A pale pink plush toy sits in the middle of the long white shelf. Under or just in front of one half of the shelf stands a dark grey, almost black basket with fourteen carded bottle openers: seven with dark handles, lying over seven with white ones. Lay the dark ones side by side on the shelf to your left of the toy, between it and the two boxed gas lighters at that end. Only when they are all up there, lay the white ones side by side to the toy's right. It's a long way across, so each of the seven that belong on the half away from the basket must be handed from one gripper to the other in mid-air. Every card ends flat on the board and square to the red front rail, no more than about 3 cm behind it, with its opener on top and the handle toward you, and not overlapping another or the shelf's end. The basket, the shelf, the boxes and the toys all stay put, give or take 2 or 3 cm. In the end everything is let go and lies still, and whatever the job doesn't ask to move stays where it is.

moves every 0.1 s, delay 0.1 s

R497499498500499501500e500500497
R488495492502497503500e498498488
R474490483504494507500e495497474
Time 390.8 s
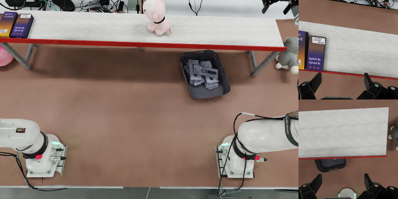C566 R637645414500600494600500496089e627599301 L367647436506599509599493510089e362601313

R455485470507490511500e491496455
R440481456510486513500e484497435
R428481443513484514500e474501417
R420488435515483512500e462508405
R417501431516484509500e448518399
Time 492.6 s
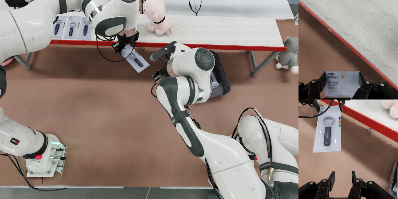C566 R517692368468585541581502559040e585643232 L473689402489598517578498562068e385607320

R533531514504508503500 L479490526499512499490
R533531513504508503500 L480492526499512499490
R533530513504507503500 L480494526498512499490
R533529512504506502500 L481495526498512499490
R533529512504505502500 L482495527498512499490
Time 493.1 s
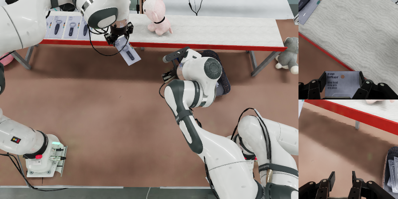C566 R530703375471583548588504548040e584647230 L466687413491598519585498552068e382607321

R532529513504505502500 L484495527498512499490
R532529514504505502500 L485495528498512499490
R533529515504505501500 L486496528498512499490
R533529517503505501500 L487496530498512499490
R533529517503504501500 L488497531497511499490
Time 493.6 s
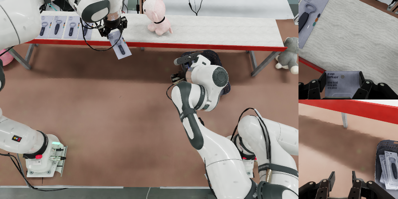C566 R543714380473580553592506539040e582649230 L458686422492597521592499540068e381607323

R533529518502504501500 L489498533497511499490
R533529518502504500500 L490499534497512498490
R532529517501504501500 L491501535497512498490
R531529517501503501500 L491501536497512498490
R532529516500502501500 L491501535497512498490
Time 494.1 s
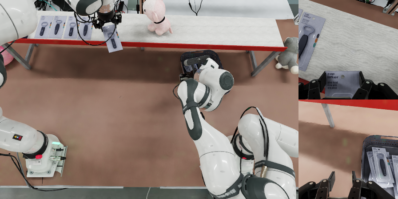C566 R556724387476579557595507531040e575651235 L451685433493597522596501529068e379608326

R532529516500502501500 L491501536497512498490
R532530516499501502500 L491501536497512498490
R530531515498501503500 L491501536497512498490
R529531514497500503500 L491501536498512498490
R528531513496499504500 L491501536498512498490
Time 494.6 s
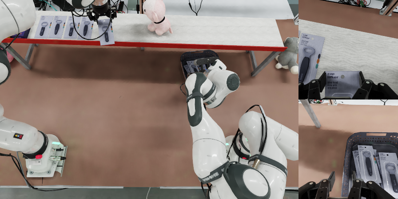C566 R571733394478578559597509524040e566653244 L445685444495597522599502516068e378610331

R528531513496498504500 L491502536499512498490
R527531514495498505500 L490503536499512498490
R517523509496497504500e482490539 L495503528499509498490
R511521510496496504500 L495506525500509498490
R504519510496495505500 L496507523502509498490
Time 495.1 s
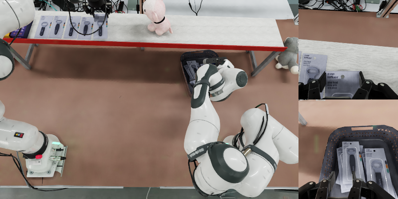C566 R585742400478580556597512521040e556655259 L440686454497597524600502504068e377613336

R499520511495495506500 L495508522503509498490
R495517509496495505500 L495507517502507499490
R492516510497495505500 L495506511500505499490
R488515508498495504500 L497504507500503500490
R485515506498495504500 L499503505
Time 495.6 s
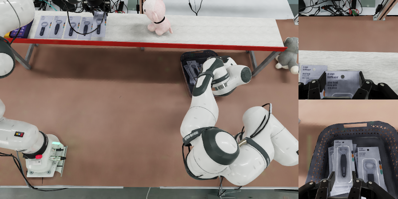C566 R589746403477582552597514521040e552655269 L439688458500596526600500500068e377614337

R484514505498495504500e499488522 L499503504
R485513505498495504500e499488522 L499503504
R485512506498495505500 L499503504
R486512506499495505500 L499503503
R486511505499495505500 L500501503
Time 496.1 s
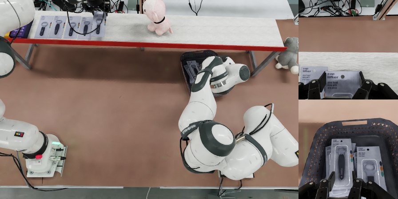C566 R589750405476583551597514522040e551655274 L438688458500596526600501498068e377614338

R485509504499495505500
R484506502499495504500 L501499501
R484504501500496504500 L502498501
R484503499500496504500 L502498501
R484503499500496504500 L502498501
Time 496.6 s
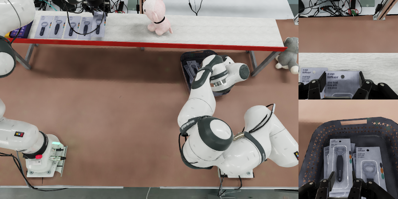C566 R589751406476583550596515522040e550655277 L438689459500596526600501498068e377614338

R485503499500496504500 L501499500
R486503499500496504500
R491502499500497503500
R496501500
hold
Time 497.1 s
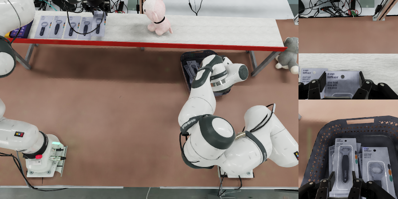C566 R585752406471582549595518526040e551653277 L438688459500596527600501498068e377614338

hold
hold
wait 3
R499505504 L500506498
R497510508501501500500 L500512497
R497517510 L500517497500499499490
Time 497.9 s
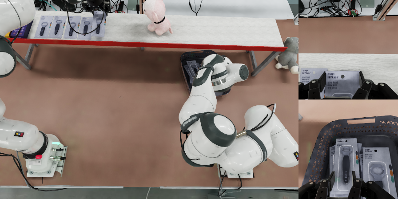C566 R585752406470582549595519526040e551652280 L438689459500596526600501498068e377614338

R500522510 L500519497
R504518508 L499515497
R506511507501501497500 L498511497
R506504506501501497500 L497506498
R505503504501500497500 L497503498
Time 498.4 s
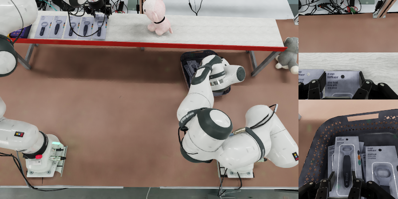C566 R583757408468581549594521526040e550653283 L439693459501597525600500497068e377615339

R505503503501500497500 L497503498
R505503503501500497500 L497503498
R505503502501501497460 L497504498
R504502502501501497460 L496504497
R503502500500501498461 L496502496
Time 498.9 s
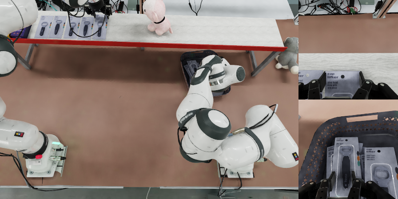C566 R585757409470581551595519526021e549655283 L439695459501597526600500497068e377615339

R501503498499501499477 L497500496
R499503497499501500483 L497500496
R498503496499501500483 L497499496
R497497494500501500483 L498499496501499501514
R496492491502502500490 L498499497500499501511
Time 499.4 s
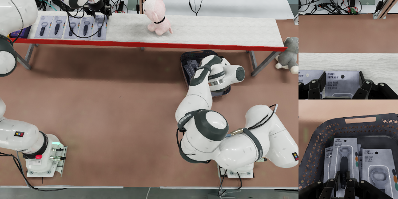C566 R585757410471581551595518526018e549657281 L439695459501596526600499498068e377615339

R493484486504502499490 L499500497500500501511
R490477482506502500490 L499500499500500501508
R485466478506501500490 L500492500
R480458476506499501490 L500485501
R483460481505499502490 L500484501
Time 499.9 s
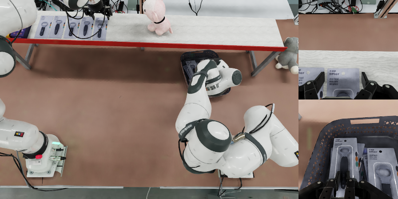C566 R579751405473578557595513527018e552656269 L438693458501596527600499499079e377614337

R480462481503497501490 L505483493500497501500
R479466481500496501490 L510484484499494501500
R481470483498496500490 L513487481499494501500
R478470482497495500490 L516490475499493501500
R476470481497494500490 L516494471499492501500
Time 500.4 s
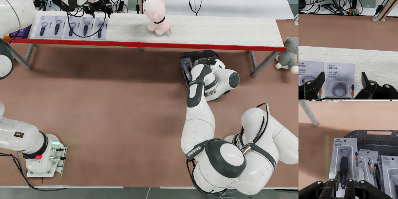C566 R569741401471576558594511533018e558654256 L442689454500596528600498505079e377612334

R478474482497495500490 L512496472499492502500
R476473481497494500490 L512497471500491502510
R474473480496494500490e528464486 L512497470500491503510
R476475483496495500490e525464490 L510497474500492503510
R474474483497495501490 L511497473501491504500
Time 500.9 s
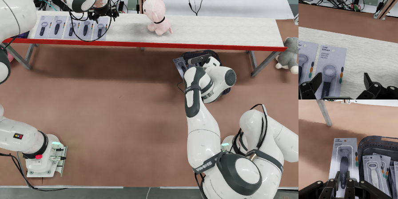C566 R557732395468577555591509540018e565651247 L449688443498596527599497516089e379609329

R472473483497494501490 L511496473501491504500
R476476485496495500490 L510497475501492504500
R474474486496495500490 L511496474501492504500
R473473486497495500490 L512496473501491503500
R477475488497495500490 L511496476501492503500
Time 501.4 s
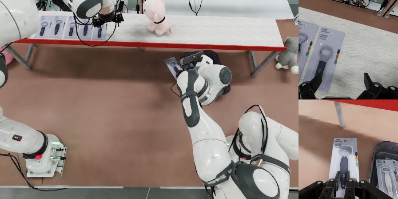C566 R543722389464578552587508548018e572648240 L455688432494596527596498529089e380607325

R476473487498495499490 L512495475502492504500
R475472487498495499490 L512495474502491504500
R478474489498496499490 L511495476502492504500
R476472489498495499490 L512495475502492504500
R476471489498495499490 L513495474502491503500
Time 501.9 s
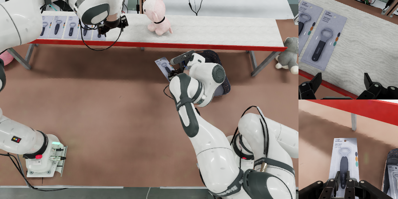C566 R532715383462578550584506554018e576647236 L460687423491596527592498539089e381607322

R480472491498496499490 L511496477501492503500
R478471490498496499490 L512496476501492503500
R477470489498495499490 L513496475502491504500
R480472491498496498490 L512495478502492504500
R479470491498496498490 L514495476502492504500
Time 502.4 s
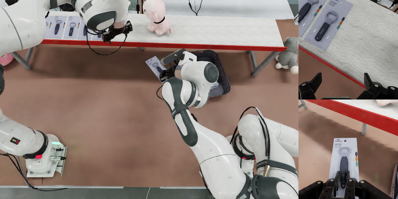C566 R518705377460578548580504560018e580646234 L466688412487596525586499550089e383606319

R479468492498496498490 L515495475502491503500
R482470494499497498490 L513494479502492503500
R481467495499497498490 L514494479502492503500
R483468496500497498490 L514493480502492503500
R485468497500498498490 L514493481502492503500
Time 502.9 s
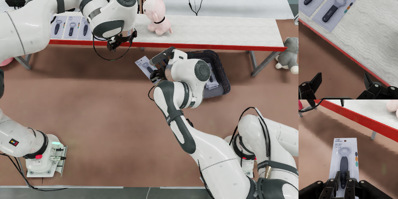C566 R506697372458578546576503565018e581645233 L471688401483596524580499560089e385606317

R493474501 L511492489502495503500
R497477502500499498490 L510492492502496503500
R500479504 L509492495502496503500
R502479505500500497490 L509493495501496503500
R503479506 L510493496501497502500
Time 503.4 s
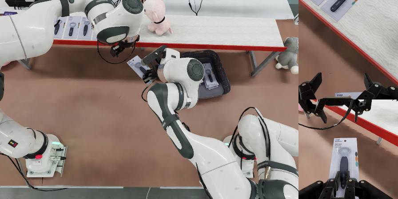C566 R500692369457578546574501567018e581645233 L473688396481595524576499564089e386606316

R504480508 L511494497501498502500
R506481509500501498490 L510495499501498502500
R507482510 L509495499501498502500
R508482511 L510495499501498503500
R508482511499501498490 L510495499501498503500
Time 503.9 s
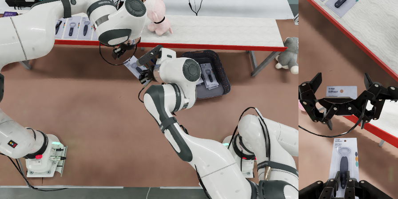C566 R496690367457578546573500568018e581645233 L475688393480595524574499567089e386606316

R510483512 L510495501
R512485514 L509495504
R514486515 L508496506
R514487516499502498490 L507496507
R515488516499502498490 L507497507
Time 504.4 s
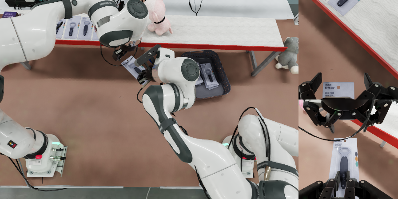C566 R495688366457578545572500569018e581645233 L475687392479595524573499568089e387606316

R515488516499503498490 L508497507
R512489514 L509497507
R507492510 L510497506
R502497504 L508496505
L505495503
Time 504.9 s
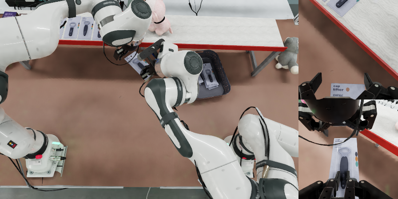C566 R499685371459579546574499567018e580645235 L477688393477594524574501568089e389607318

R498502497 L501495501
R498502496 L499496499
R499503497 L498498498
R499503497 L498499498
R500502497 L497500498
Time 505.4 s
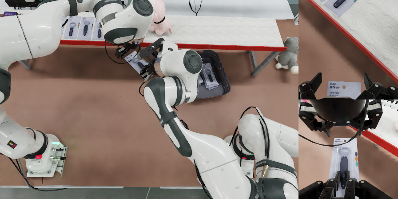C566 R499685370460579546574499567018e579645235 L478687394478594524573500568089e389608319

R500501498 L497500499
L497500499
L497500499
L497500499
L497500499
L497500499
L497500499
L497499499
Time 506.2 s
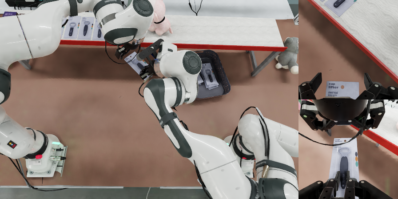C566 R498685370460579545574499567018e580645235 L478687394477594524574501568089e389608318

L498499500
hold
hold
hold
hold
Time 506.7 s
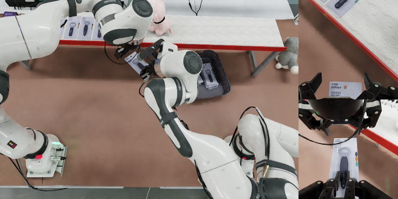C566 R499685370459579545574500567018e580644235 L477686393477594524574501568089e389608318

hold
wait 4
L505507498499501498500
L508513496498502496500
L512516491498502496500
L513516486497502496500
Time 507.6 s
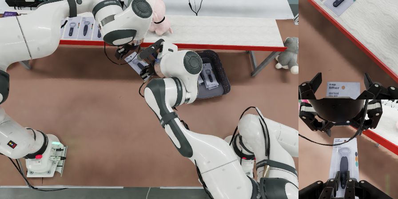C566 R499685370459579545574500567018e580644235 L479689393480595525575498566089e389607318

L511510485497501497500
L510505485497500498500
L509502487497500498500
L509500488497500498500
L507501489497500498500
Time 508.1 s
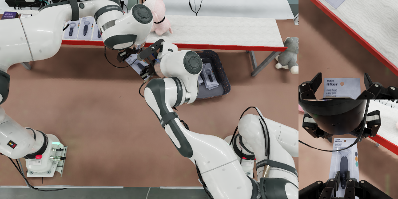C566 R499685370459579545574500567018e580644235 L480691392481595525576498565089e389607318

L507501490497499498500
L506501491497499498500
L506501491497499498500
L506501491497499498500
L506501491497499498500
L505500493
L503500495
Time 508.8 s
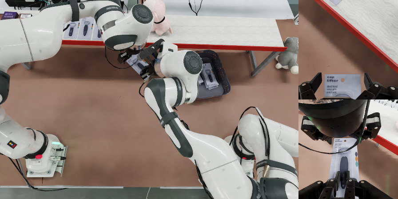C566 R499685370459579545574500567018e580644235 L481691390482596523575498566089e389607318

L502499498499500500460
L501498499500500500460
L500498500500500500460
L500499501500500500460
R500500500500500500523 L500498501500500501460
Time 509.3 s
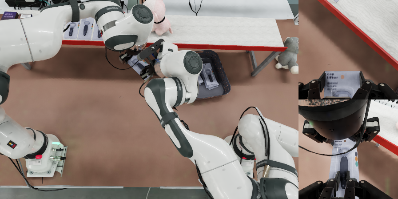C566 R499685370459579545574500567018e580644235 L482691389482596523575498566069e389607317

R500500500500500500523 L500497501500500501460
R500500500500500500523 L500497501500500501460
R500501500500500500514 L500497500
R505499496501499501500 L496498504
R510496491 L492498507
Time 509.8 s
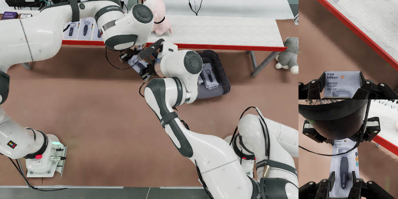C566 R499685370459579545574499567040e581644234 L482691389483596523575498566069e389607318

R522495485 L487498513
R530495480500501500500 L482498519
R539505486500503499500 L479497525500502501490
R543515494499505499500 L478495529500505501490
R535516500500505498500 L483495523500505500490
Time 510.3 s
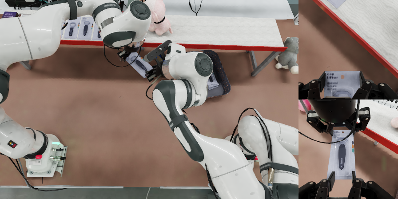C566 R509686366459580545575501566040e586643231 L477690395482596523575499566069e388607318

R536520508500506498500 L487493524500508500490
R535520512501507498500 L489492524500510499490
R527515510501506499500 L492494520500509499490
R528518511501506499500 L492493524500509499490
R529520513501506499500 L491493526500510499490
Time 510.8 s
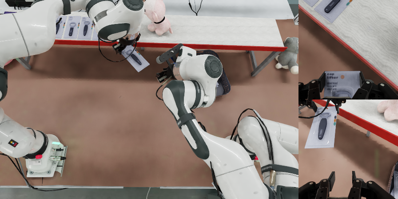C566 R520692369464582545579501562040e588644229 L474688401483596524579498561069e386607319

R523516511502505500500 L493494522500509499490
R526519513502506500500 L493495525500510500490
R528521515502506501500 L493496527500511500490
R522517513502505501500 L495497523500509500490
R525519516501506501500 L494498527500510500490
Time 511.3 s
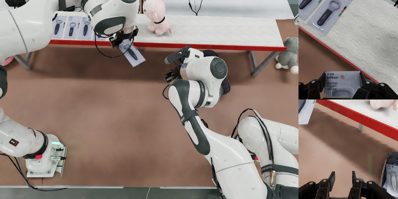C566 R532700373469583546583500556040e587644229 L471686409486596526585498553069e385607320

R527520518501507501500 L494500529500510500490
R521516516501505501500 L496501526500509500490
R525518517501506500500 L496503529500510500490
R527520518501506501500 L496504532500511500490
R521516515501505501500 L498505528500509500490
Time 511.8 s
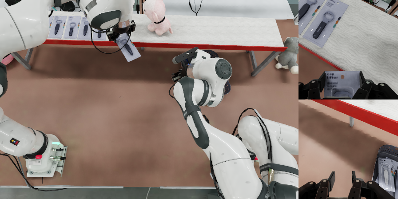C566 R542706377473584547586499551040e585645230 L469684416488595528589498546069e384607321

R525519516501506501500 L498505531500510500490
R527521517500506501500 L498505533500511501490
R521517514501505502500 L499505529500510501490
R524520515500505502500 L498505532500510501490
R526522516500506502500 L498506535500511501490
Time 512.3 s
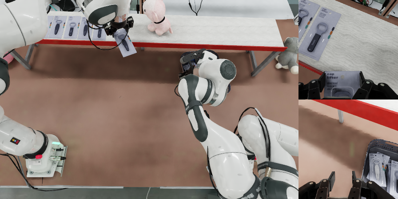C566 R552713382477584549589498545040e581646233 L466684423490595528593498538069e384608324

R520519514500505502500 L499505531500509501490
R524521515499506502500 L497506534500510501490
R526523516499506502500 L497505536501511501490
R520519513499505502500 L498505531501509500490
R524522514499505502500 L497505533501510500490
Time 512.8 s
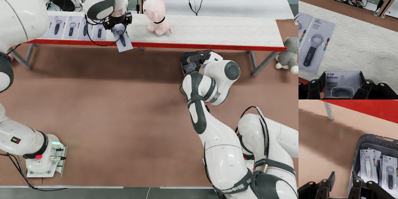C566 R564720386481585549592498539040e576645237 L464684432493595529596499528069e384610327

R526523515499506502500 L496505535501511501490
R520519513499505503500 L497505530501509501490
R525522514499506502500 L497506533500510501490
R527523515499506503500 L497506535501511501490
R521519512499505503500 L498506531501509501490
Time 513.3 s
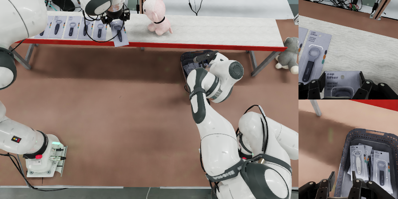C566 R574726390485586549594498533040e571644244 L462684438495595530598499520069e384611331

R525522513499505502500 L497506534501510501490
R527523514499506503500 L496507536501511501490
R521519512500505503500 L497506532501510501490
R526521512500506503500 L496507534501510501490
R528523513500506503500 L495508536502511501490
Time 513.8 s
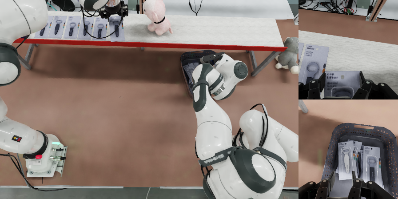C566 R586734394488587549596498527040e564644253 L460684447497595531599500510069e384614335

R522519511500505503500 L497508531502509501490
R526522511500505502500 L496511532504510500490
R528523511500506503500 L495514534506511501490
R520519510500505503500 L495513529506510501490
R522520509501505504500 L495512522504507502490
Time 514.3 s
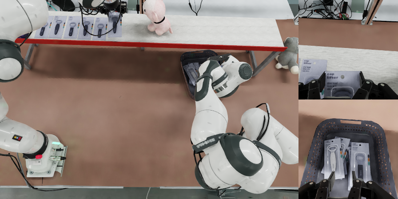C566 R597740396491587549598498522040e559644262 L459685455501594534600498502069e384616338

R519519509501504505500 L495510514503505502490
R517520508501503505500 L496508510503504503490
R512517506500502505500 L496507509503504503490
R506517506501502505500 L496507509503503503490
R501517506501501505500 L497507507502503502490
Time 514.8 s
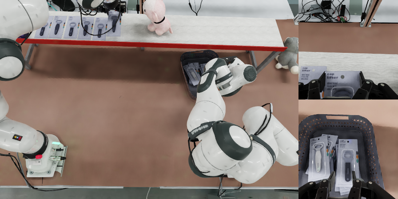C566 R605745398492586550598499517040e556645270 L459686457501593536600499499069e383616339

R497517506501500504500e496497521 L498506505
R496516507501500504500e497497520 L498504503
R495514508501500505500 L498501502
R495513509502501505500
R496513508502501505500 L500498499
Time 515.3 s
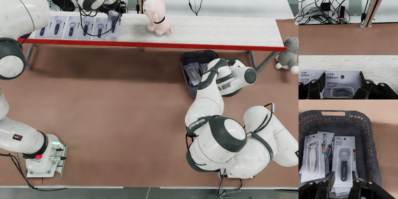C566 R607750398492586550598499517040e554646275 L458688459501593537600500497069e383617340

R496513508501501505500 L501498499
R495510507501501504500 L500498499
R493507507501500504500 L500498499
R492505507501500504500 L500498499
R491504506501500504500 L500498499
